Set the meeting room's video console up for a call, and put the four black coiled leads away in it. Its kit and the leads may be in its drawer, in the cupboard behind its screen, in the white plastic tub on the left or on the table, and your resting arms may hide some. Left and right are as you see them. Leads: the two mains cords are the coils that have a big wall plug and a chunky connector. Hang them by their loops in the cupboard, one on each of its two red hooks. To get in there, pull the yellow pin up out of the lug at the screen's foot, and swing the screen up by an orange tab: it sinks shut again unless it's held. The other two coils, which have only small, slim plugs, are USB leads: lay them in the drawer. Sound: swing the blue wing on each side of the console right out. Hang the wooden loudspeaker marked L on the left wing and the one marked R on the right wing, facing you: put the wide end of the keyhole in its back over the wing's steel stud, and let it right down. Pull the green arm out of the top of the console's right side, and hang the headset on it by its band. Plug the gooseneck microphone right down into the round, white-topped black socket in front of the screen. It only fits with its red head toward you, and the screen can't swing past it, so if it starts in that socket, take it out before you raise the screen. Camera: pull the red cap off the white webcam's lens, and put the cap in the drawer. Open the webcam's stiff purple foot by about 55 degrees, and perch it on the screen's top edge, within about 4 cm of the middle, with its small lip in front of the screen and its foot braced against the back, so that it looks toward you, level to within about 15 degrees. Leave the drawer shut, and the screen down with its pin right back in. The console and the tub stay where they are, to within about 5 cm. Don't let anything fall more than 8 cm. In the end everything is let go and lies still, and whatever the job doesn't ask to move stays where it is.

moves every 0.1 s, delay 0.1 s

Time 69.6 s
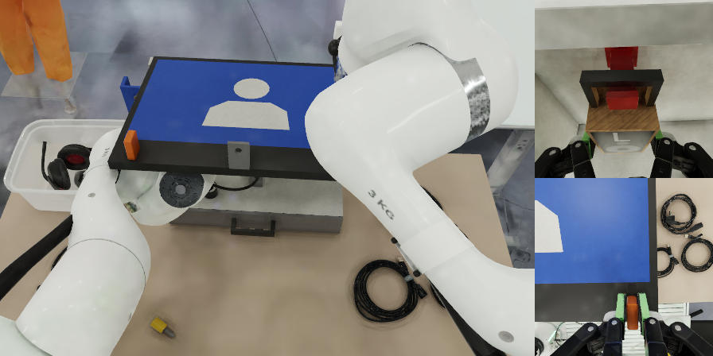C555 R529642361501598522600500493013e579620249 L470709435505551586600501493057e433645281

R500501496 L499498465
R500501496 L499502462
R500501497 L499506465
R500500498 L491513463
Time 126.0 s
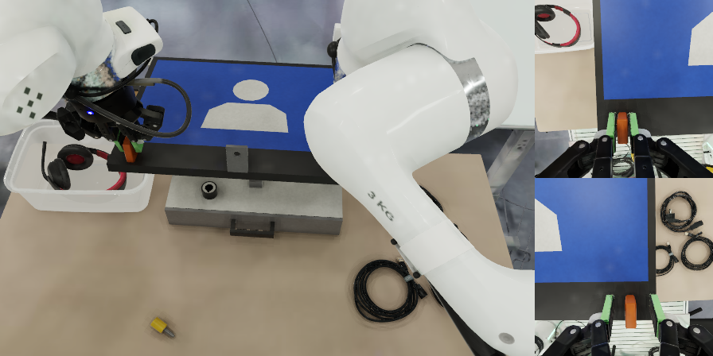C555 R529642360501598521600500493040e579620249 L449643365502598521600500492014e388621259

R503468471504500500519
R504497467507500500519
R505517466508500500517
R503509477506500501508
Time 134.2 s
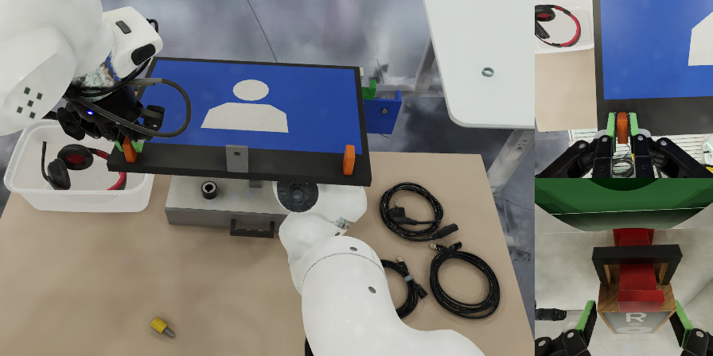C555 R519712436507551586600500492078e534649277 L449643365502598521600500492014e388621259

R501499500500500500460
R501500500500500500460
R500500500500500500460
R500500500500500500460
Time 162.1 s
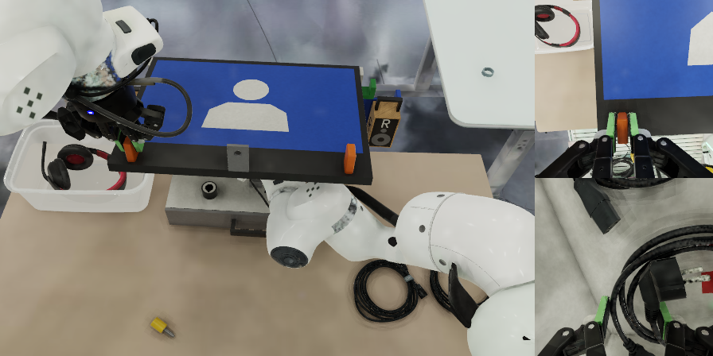C555 R516717433507523597525405520050e582642299 L449642365502598521600500492014e388621259

R500507500
R500505500
hold
R499501500500500500516
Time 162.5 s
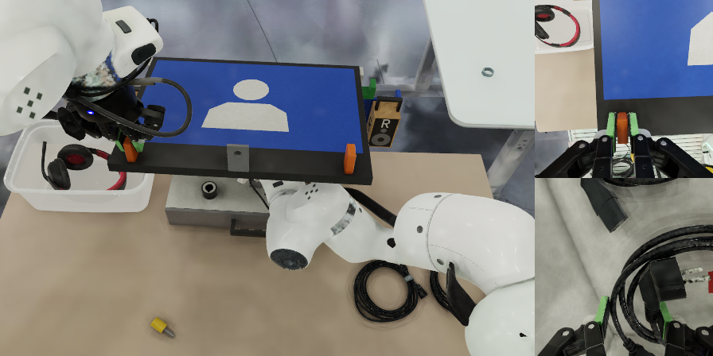C555 R516719433507522597525405520050e581643299 L449642365502598521600500492014e388621259

R499502500500500500516
R499501500500500500516
R500501500500500500511
hold
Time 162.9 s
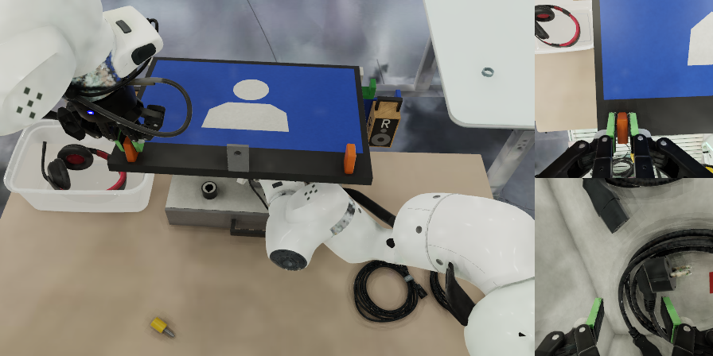C555 R516720433507522597525405520065e581643300 L449642365502598521600500492014e388621259

hold
hold
hold
hold
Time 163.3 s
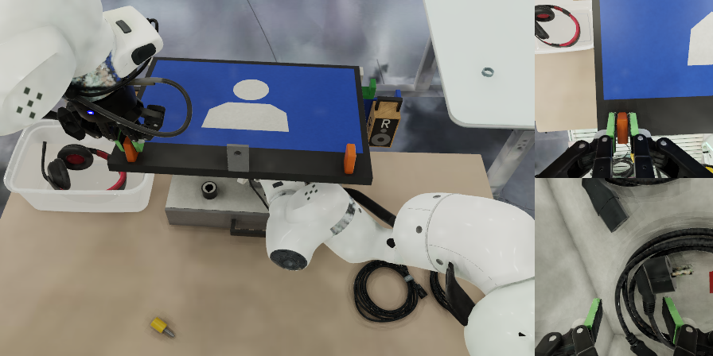C555 R516720433507522597525405520067e581643299 L449642365502598521600500492014e388621259

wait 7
R499500485
R498500470
R500498459
R502497475
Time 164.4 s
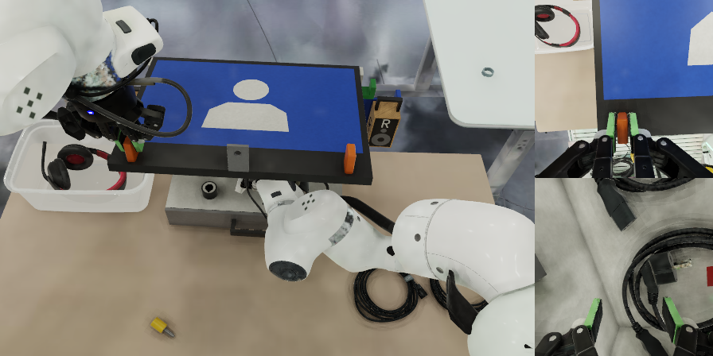C555 R515720425507522597525405520067e581640296 L449642365502598521600500492014e388621259

R502499479500501501500
R501501474499501502500
R500500461499501502500
R502496475
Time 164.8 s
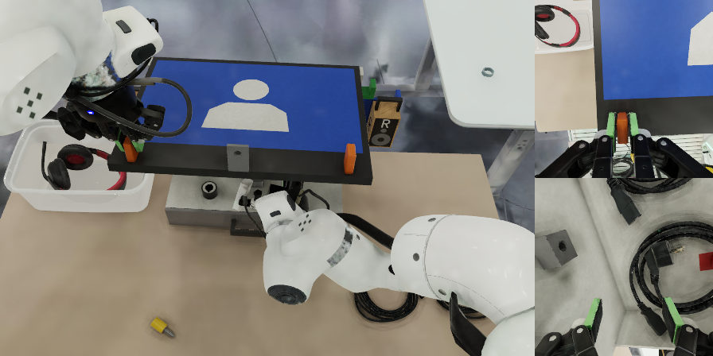C555 R514721416506523597526406521067e580635290 L449642365502598521600500492014e388621259

R503499479497503505500
R501502474495504509500
R499499462495503509500
R501497460495504509500 L499509497501500501490
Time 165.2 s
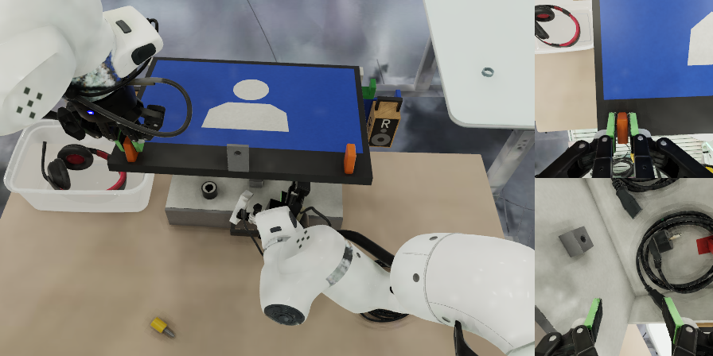C555 R514721405507527596535409523067e578630282 L449642365502598521600500492014e388621259

R502500464494504510500 L499518495503499501490
R501500467495504510500 L499524493504499501490
R501500465495504510500 L499527494505500500490
R501500464494505510500 L499530495505500500490
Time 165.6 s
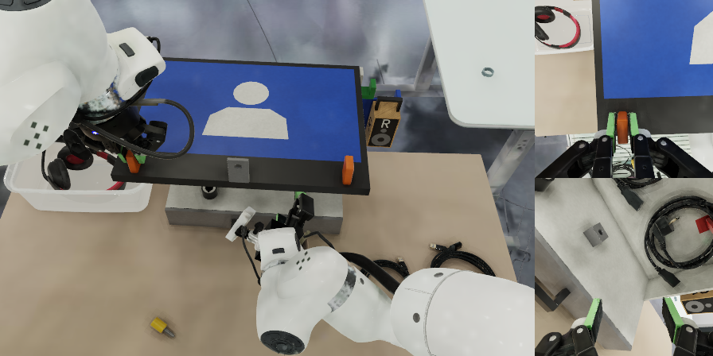C555 R512720388507536593551418528067e575624266 L449649364501597525600500493014e385621252

R500498466494504510500 L499532495505500500490
R501499465495504510500 L499533497505499500490
R502500464495505510500 L499534499506499500490
R501499465495505509500 L499535500506500500490
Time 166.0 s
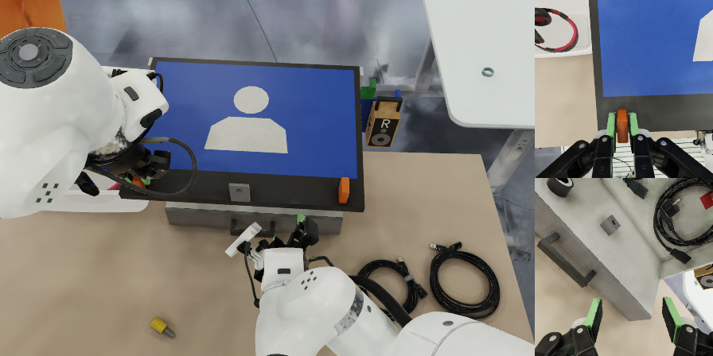C555 R511720373506544589564430530067e572622250 L449661362502595532600500493014e381621244

R502497467494505509500 L499536503506500500490
R506498468494506510500 L499537505506500500490
R506497471495506509500 L499534506506500500490
R514493479495506509500 L499533508506500500490
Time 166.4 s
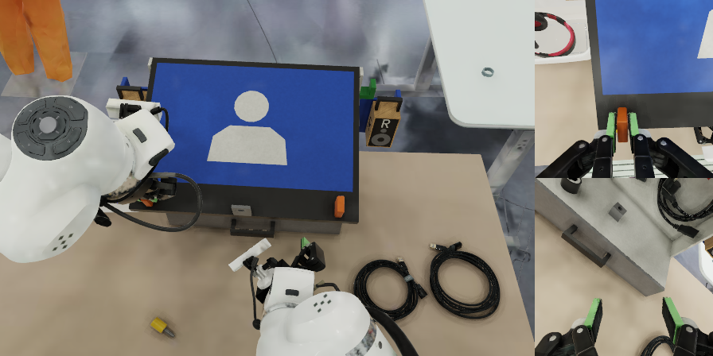C555 R511720361506551586575441530067e570622236 L449673363502592539600500493014e378621239

R524489487493507509500 L499534510506500500490
R526488492493506508500 L499533511506500500490
R525487492494505508500 L499532513506500500490
R529486495495506509500 L499531515506500501490
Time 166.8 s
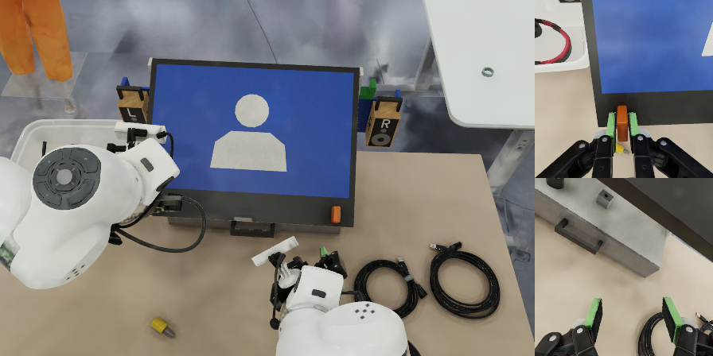C555 R520716354507559580585455526067e574624222 L449687367504588548600500493014e379621238

R533484498495506509500 L499531516506500501490
R531486496494506508500 L500531519506500500490
R530486495493507508500 L500529521506500500490
R531485496494507508500 L500529521506500500490
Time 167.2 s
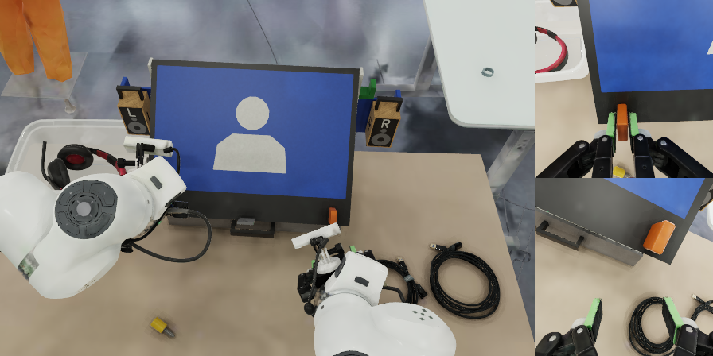C555 R531711353506565576592467521067e582625215 L450697372504584554600500493014e382621241

R531485496494507508500 L500527523507500500490
R532486496494507508500 L500525525507500500490
R530485497494507507500 L500524525506500500490
R529485497494507508500 L500523528506500500490
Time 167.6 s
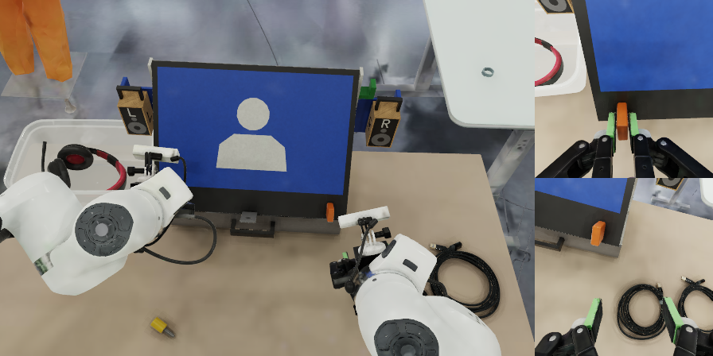C555 R546704352506572569598481511067e594628208 L450710382504578562600501493014e387621251

R530486497493508508500 L500522529507500500490
R529485498494507508500 L500520529507500500490
R523488504494507507463 L500518531506500500490
R519491511494508508464 L500517533506500500490
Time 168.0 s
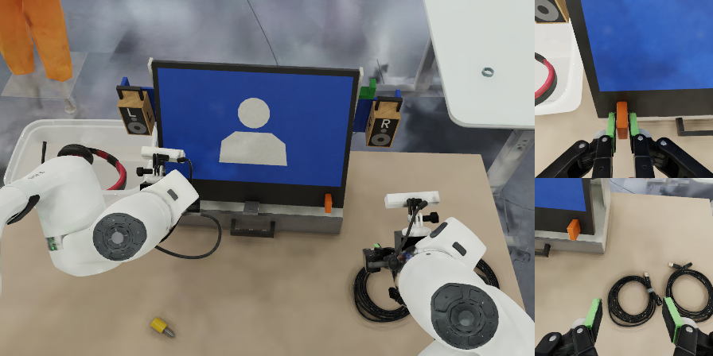C555 R559698351506578563600493500065e601630205 L451718393504573569600501494014e390622265

R515492515494507507466 L500515531506501499490
R507495509497503504475 L500513533507501499490
R501499500499500501484 L500511533507501500490
R498501497500500500492 L500509530506500500490
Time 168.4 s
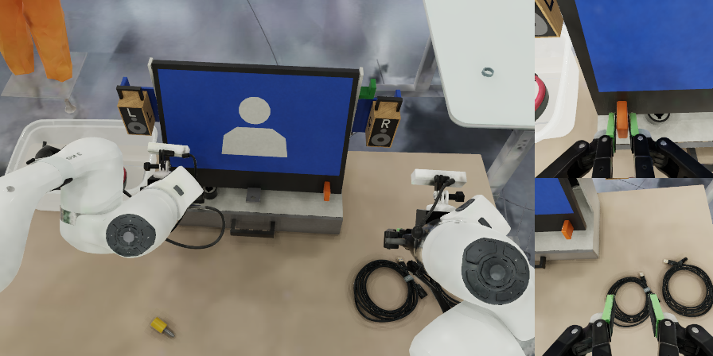C555 R564695355504582558600500493034e601629208 L452724405505567574600500493014e392626278

L499505526505500500490
Re504500501 L499503520504500500490
Re505500501 L499502519504500500490
L499501517503500500490
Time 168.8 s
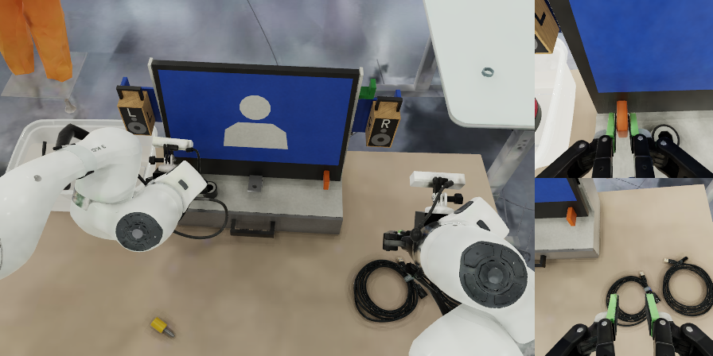C555 R564695355505582558600500493030e601629208 L453727414505562578600500494014e393630286

L499500514
L499499511502500501490
L499499511
L499499511503501500490
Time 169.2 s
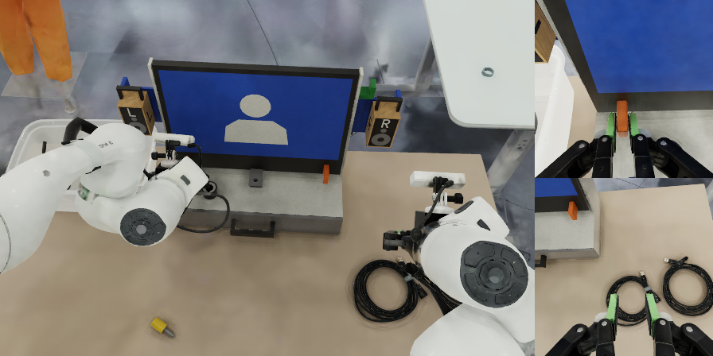C555 R564695355505582558600500492030e602629208 L453728418505561579600500494014e394632290

L499498511
L499498510502501500490
L498498507
L498498505
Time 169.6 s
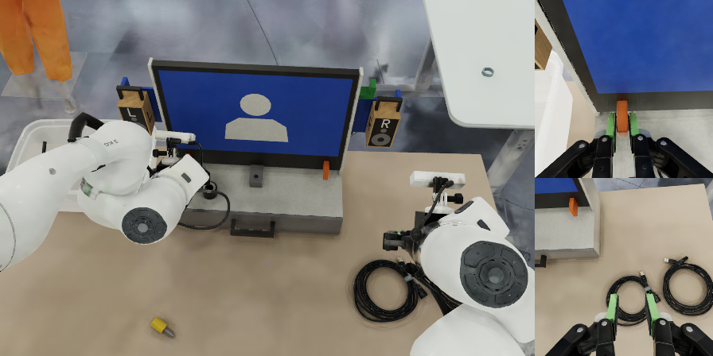C555 R564695355505582558600500492030e602629208 L453729421505559581600500493014e394633292

L498497503
L498497503
L498497503
L498497503
L498497503
L498497503
L498497503
R498493513501498500500 L498497503501500501527
R496485526503497500500 L498497503501500501527
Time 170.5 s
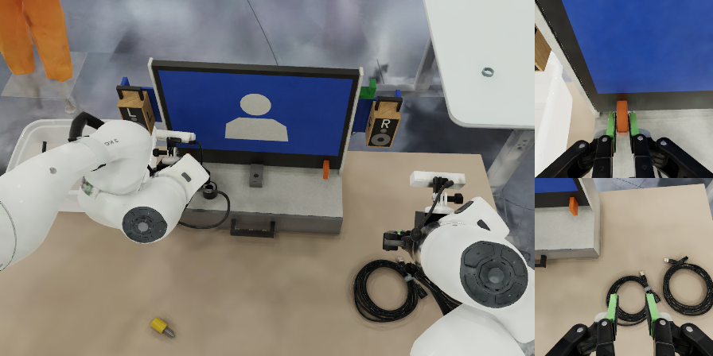C555 R564695355504581558600500493030e602629209 L453729421505559581600500493014e394633292

R495482533504496500500 L498497502501500500527
R495484532504496500500 L502508495499501499518
R495483530504496500500 L502508496499500500510
R495483530504497500500 L502501500
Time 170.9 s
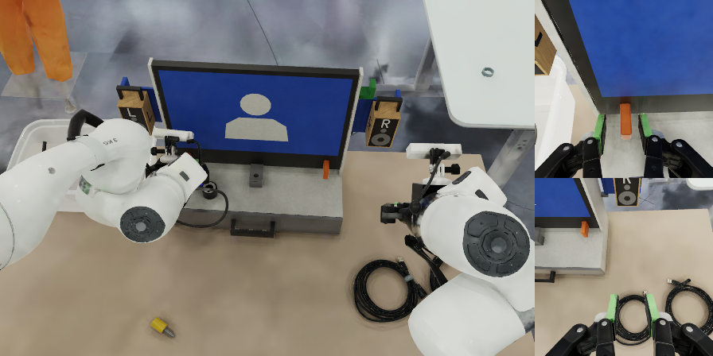C555 R562688367501578563600500498030e600625217 L452728422505558581600500493040e394633291

R494485531503497500500 L501492488
R495485530503496500500 L498485475499499499500
R496484530504496500500 L497478466499499498500
R496490519503498500500 L498486477
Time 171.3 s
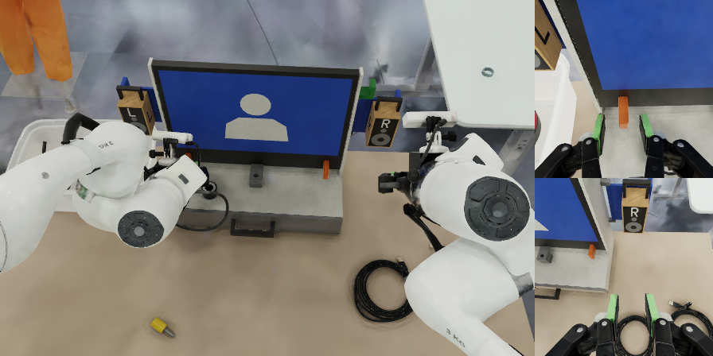C555 R561681380498574567600500503030e598622226 L453723416505558581600499494041e393630287

R496490520502498500500 L498495481497497496500
R495485526503496500500 L498496479496493491500
R495482533504496500500 L496490473496493491500
R494486533504496501500 L495489473496493491500
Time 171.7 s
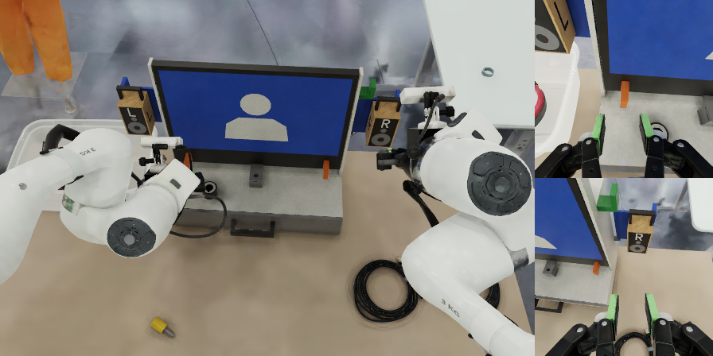C555 R560675389496571570600499507030e596621233 L451719408505561579600490501041e392626278

R493484532504496501500 L496495477495493490500
R495484531504496500500 L497496480496493491500
R494488533505497500500 L496494479496493491500
R493491535506496502500 L497494477495493491500
